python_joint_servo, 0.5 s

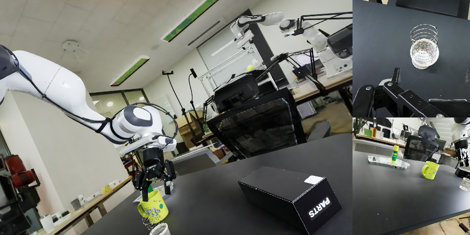R joints 3 37 -4 -96 -4 99 -11, 514 -33 131, -57 -12 -81, -22 98 0, 87. Camera 175 -500 309, 80 60 4, 55 -70 -45
arm.servo_j([0.060, 0.639, -0.076, -1.684, -0.077, 1.734, -0.190])
arm.gripper.move(0.087)

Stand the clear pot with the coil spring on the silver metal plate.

arm.servo_j([0.054, 0.650, -0.089, -1.877, -0.079, 1.954, -0.190])
